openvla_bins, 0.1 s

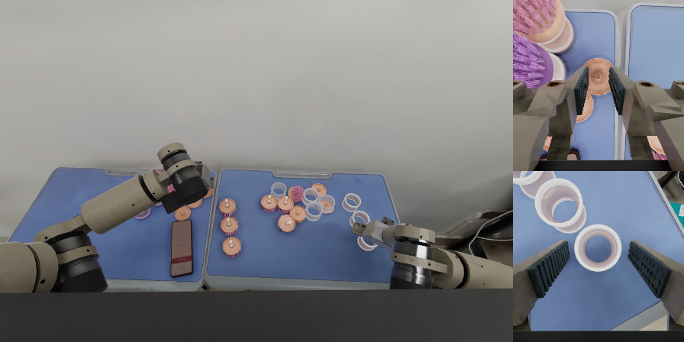R 331 195 704, 21 28 94, 84 43 -32, 63. L -175 51 811, 0 28 96, 100 1 -1, 22. Base. Head 0 53. Camera 721, 0 -60 -80

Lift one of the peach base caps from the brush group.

128 126 125 128 128 129 214 127 131 131 128 128 128 73 128 128 128 128 128
